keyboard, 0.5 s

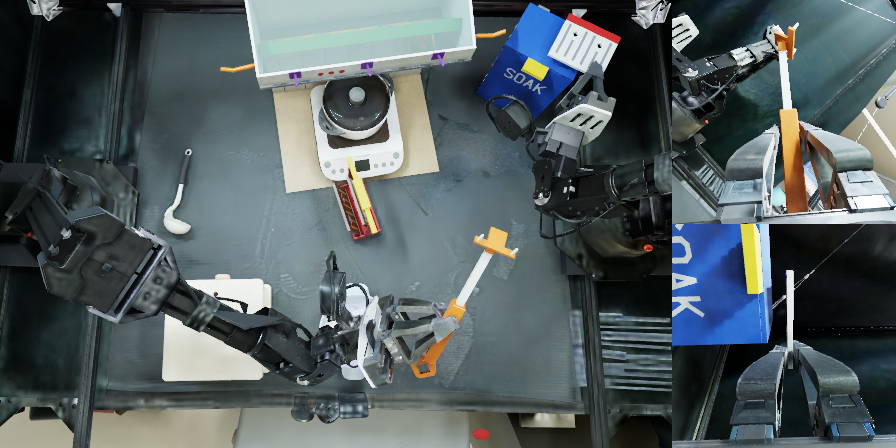R 393 680 372, 33 0 94, -1 -100 0, 5. L 143 622 5, 83 -46 32, -22 -79 -57, 17. Camera 870, 0 98 20, 100 0 0

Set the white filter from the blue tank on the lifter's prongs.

R> a6 r32 s12 k6 e7 j13 x5 L> x17
